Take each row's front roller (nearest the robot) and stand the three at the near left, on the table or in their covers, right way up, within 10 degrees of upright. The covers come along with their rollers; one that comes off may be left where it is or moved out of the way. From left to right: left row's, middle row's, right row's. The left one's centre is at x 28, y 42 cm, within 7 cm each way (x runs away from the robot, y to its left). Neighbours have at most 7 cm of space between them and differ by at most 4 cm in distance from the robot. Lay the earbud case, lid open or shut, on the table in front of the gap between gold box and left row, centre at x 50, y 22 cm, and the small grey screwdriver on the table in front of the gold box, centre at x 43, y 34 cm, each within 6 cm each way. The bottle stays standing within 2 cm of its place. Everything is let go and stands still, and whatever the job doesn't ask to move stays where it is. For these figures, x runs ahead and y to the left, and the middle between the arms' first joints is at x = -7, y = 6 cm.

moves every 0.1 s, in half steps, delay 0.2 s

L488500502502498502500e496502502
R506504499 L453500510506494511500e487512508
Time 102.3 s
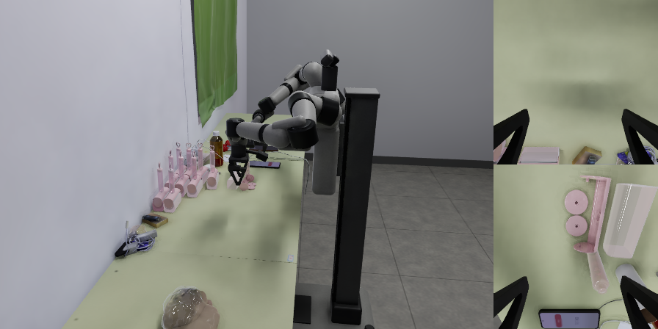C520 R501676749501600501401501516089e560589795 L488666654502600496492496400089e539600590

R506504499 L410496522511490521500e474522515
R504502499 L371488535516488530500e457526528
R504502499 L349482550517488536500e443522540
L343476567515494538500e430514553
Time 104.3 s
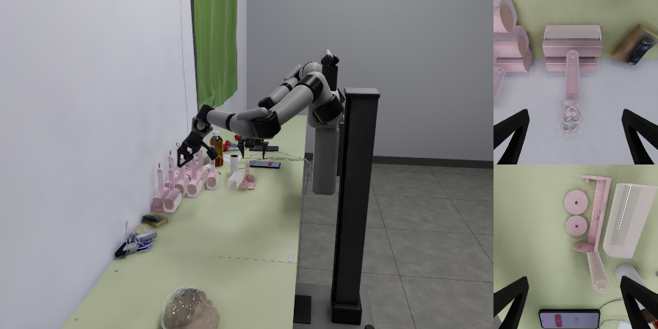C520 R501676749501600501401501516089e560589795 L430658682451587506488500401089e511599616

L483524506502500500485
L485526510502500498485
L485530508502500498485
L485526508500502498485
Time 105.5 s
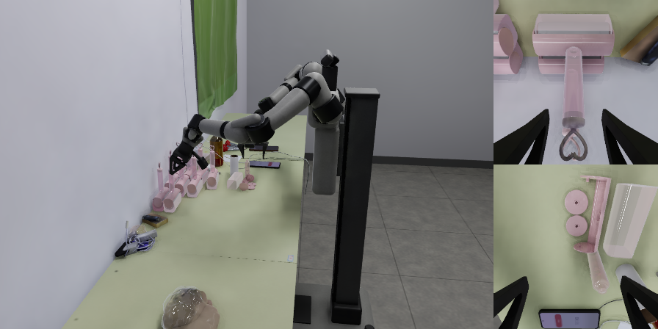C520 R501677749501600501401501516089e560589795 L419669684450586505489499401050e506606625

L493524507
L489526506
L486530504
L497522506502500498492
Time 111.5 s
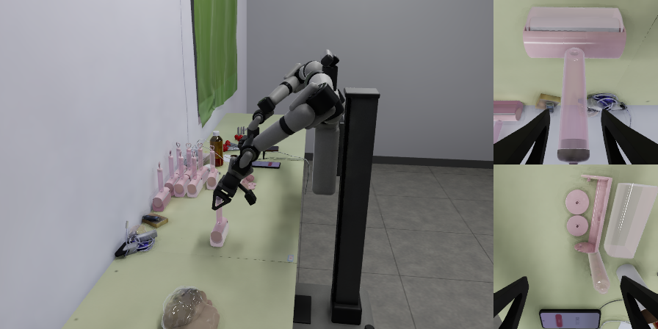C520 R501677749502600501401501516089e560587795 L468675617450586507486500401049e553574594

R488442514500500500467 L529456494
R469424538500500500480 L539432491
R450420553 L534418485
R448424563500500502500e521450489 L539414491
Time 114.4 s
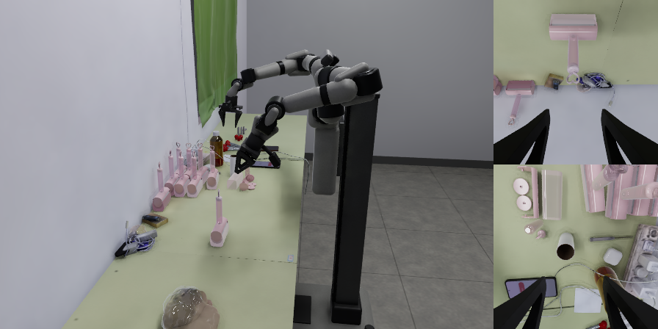C520 R472646767492599486402495520055e561574792 L488640614450587506487499401049e586562599

R442554473468534514500e466534498
R439554478468540514500e463536497
R440558490469548512500e463538495
R442560501473552510500e465540492
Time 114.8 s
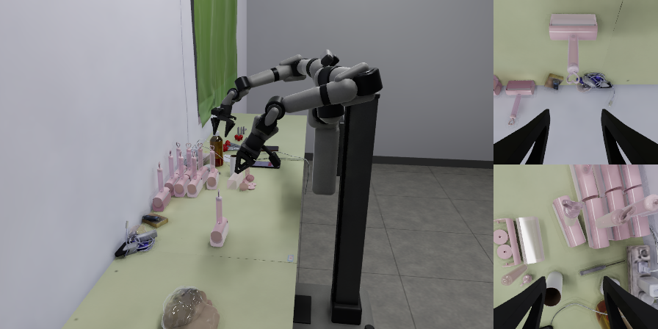C520 R460655761476591467410492542055e555580792 L488640614450587506487499401049e586562599

R443562513477556507500e465542492
R451568524480560505500e466542490
R462574533484560502500e468542490
R475576542490560497500e472542487
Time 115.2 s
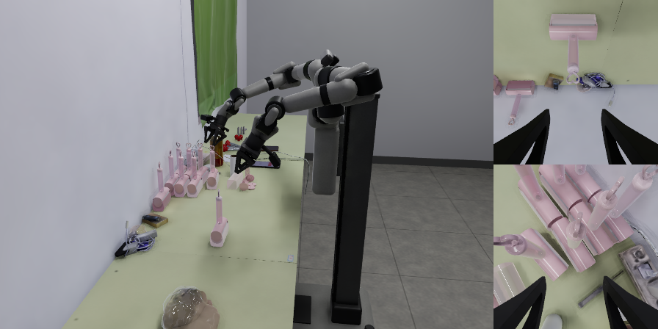C520 R448665762456582463432497573055e548587790 L488640614450587506487499401049e586562599

R486574548493560493500e474540487
R496572547495556491500e476538487
R506572546498552488500e480536488
R514566543500546488500e482532488
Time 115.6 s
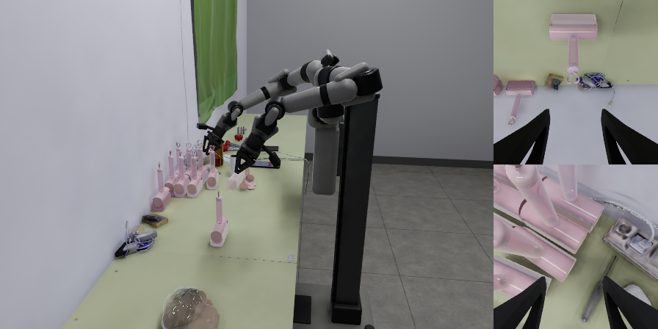C520 R443679770445580477468504595055e542595788 L488640614450587506487499401049e586562599

R519558536500540488500e487528490
R520548532500532488500e489522491
R517536526501524490500e491516493
R512524519503516494500e496510497
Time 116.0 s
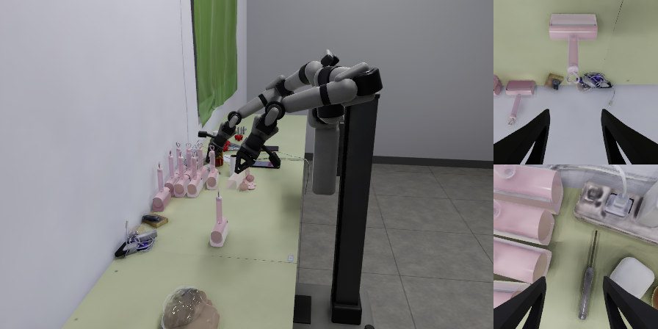C520 R445691777447584493498507600055e539601786 L488640614450587506487499401049e586562599

R507512509502508498500e498506498
R505506505
R505504507
R505504507
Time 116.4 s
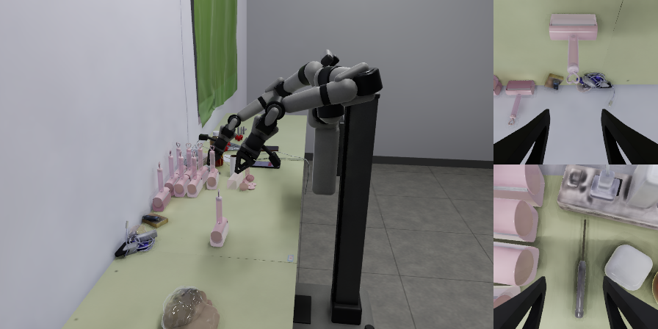C520 R446694779449586498506506600055e538602785 L488640614450587506487499401049e586562599

R505504507
R503504506
R503504506
R503502506
hold
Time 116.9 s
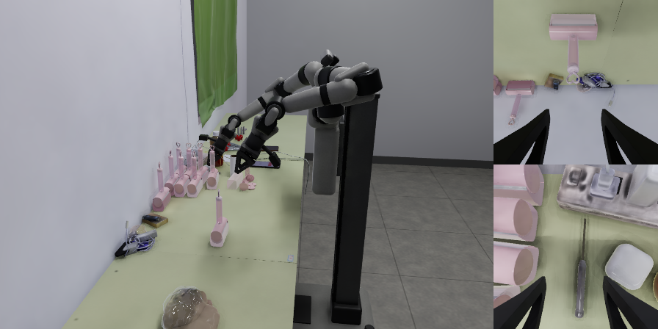C520 R447694779449586498507507600055e538603785 L488640614450587506487499401049e586562599

hold
R499518504502504498492
R497536510502506498492
R498548502500504498485
R495546493498500500485
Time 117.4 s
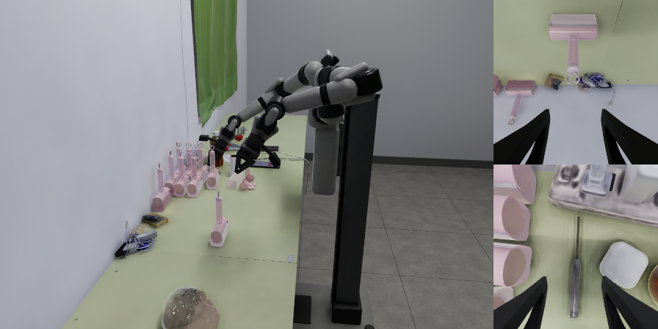C520 R447697781450587500509505599050e537604785 L488640614450587506487499401049e586562599

R493528493498498502485
R495516493500498502493e486502486
R493508495e486494486
R493506493
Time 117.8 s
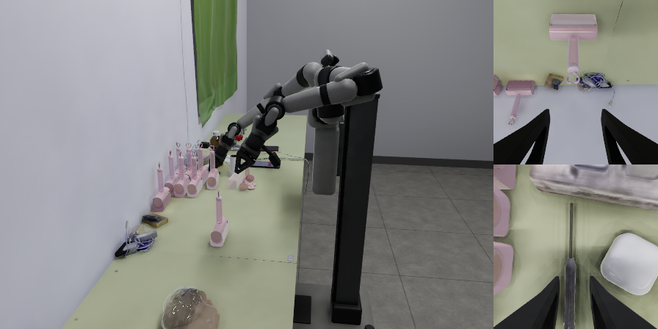C520 R448705782451587501512505599028e535609782 L488640614450587506487499401049e586562599

R500500500500500500500
R500500500
hold
hold
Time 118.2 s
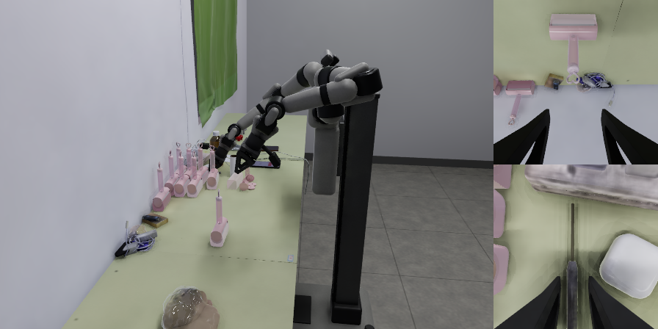C520 R448706782450587502512505599027e534608781 L488640614450587506487499401049e586562599

hold
R499502496
R497504492
R497504492500500502492
R499502494500500502492
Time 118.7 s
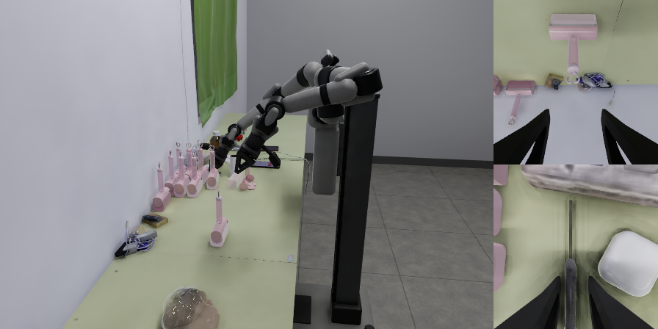C520 R448706782451587502512504599027e534609781 L488640614450587506487499401049e586562599

R500500498500500500486
R496498499500500500489
R498498496500498502492
R495496495500498502493
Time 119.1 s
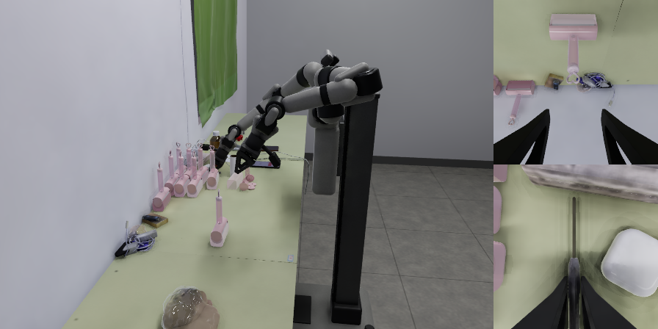C520 R448707782451587502512504599011e534609781 L488640614450587506487499401049e586562599

R498498500500500500495
R500500500500500500495
R504462499
R512424500
R515390504
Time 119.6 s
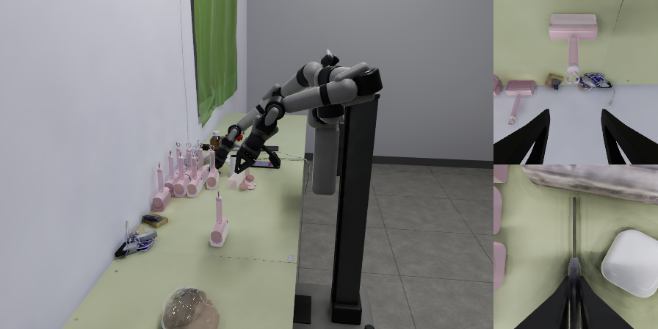C520 R448707781451587502512504599010e535607782 L488640614450587506487499401049e586562599

R514378514e533404518
R517378510e532402510
R515376504
R506382483502492504491
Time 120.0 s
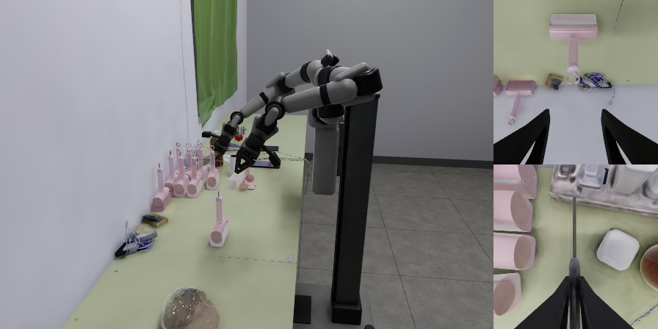C520 R452688781451587502512504599010e540595786 L488640614450587506487499401049e586562599

R504396465504484503491
R500414439506474503491e514436484
R498420424509466505491e507436475
R487410411507462507491
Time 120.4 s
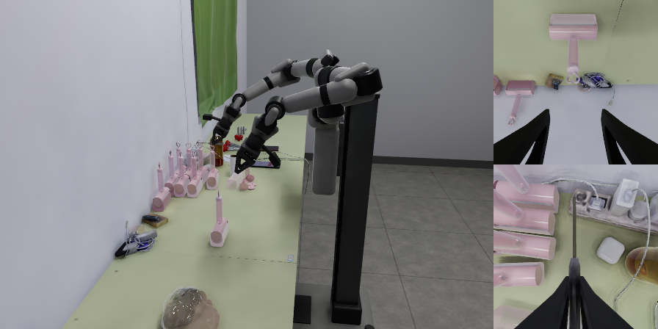C520 R453667776449586500504502600010e546581786 L488640614450587506487499401049e586562599

R483404401507460507491
R486412409507462507491
R491416412507464507491
R490416410509462507491e500450466
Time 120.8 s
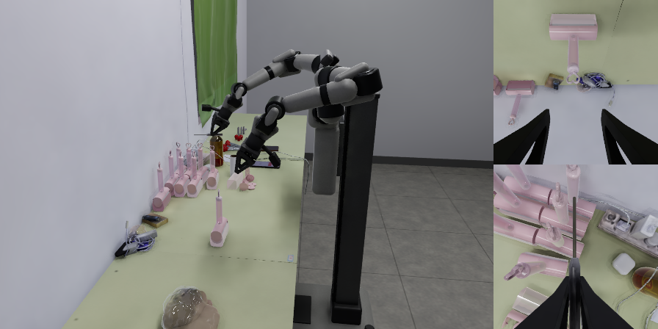C520 R452651760447585492479497598010e547570782 L488640614450587506487499401049e586562599

R490414408509462507491e499450462
R488412409509462507491
R491416414509464505491
R495420414509464505491
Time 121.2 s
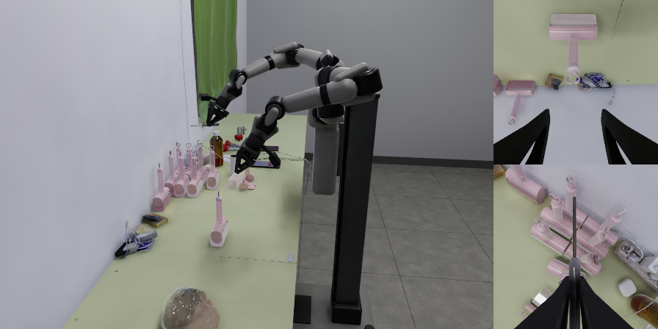C520 R450635742447583483456490589010e547562776 L488640614450587506487499401049e586562599

R493422416509464507491
R498456452506480503491
R502486482502494500491
hold
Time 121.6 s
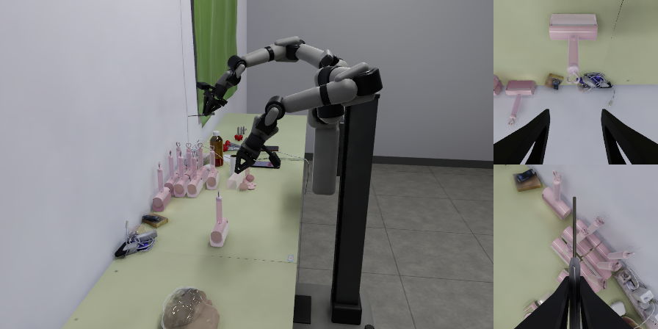C520 R448619726448582474437484576010e547556771 L488640614450587506487499401049e586562599

R502504504
R502504504
R504504501
R502504502
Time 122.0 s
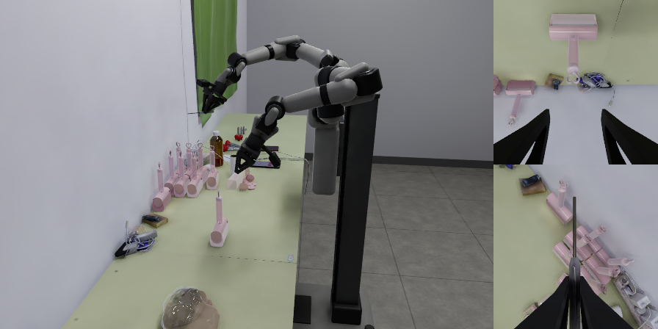C520 R448617724448581474435482574010e547555770 L488640614450587506487499401049e586562599

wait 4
R496506499e494504499
R485522494504496499491e479512495
R468546484508490501491e456526488
R453574464512484500491e433544478
